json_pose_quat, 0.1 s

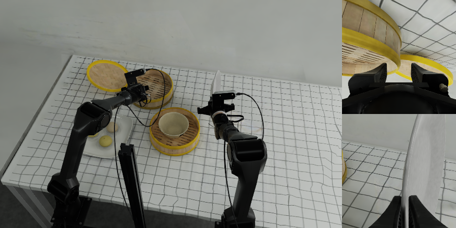R 477 -164 177, 92 25 -31, 28 -96 6, 4. L 551 214 81, 63 39 -67, -52 85 0, 40. Camera -411 -153 1137, 63 11 -77, 18 -98 0
{"right": {"position": [0.477, -0.164, 0.177], "rotation": [0.061, -0.798, -0.132, -0.585], "gripper": 0.004}, "left": {"position": [0.551, 0.214, 0.081], "rotation": [0.391, -0.250, 0.879, 0.110], "gripper": 0.040}}

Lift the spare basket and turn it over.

{"right": {"position": [0.446, -0.130, 0.216], "rotation": [0.229, -0.775, 0.006, -0.589], "gripper": 0.000}}
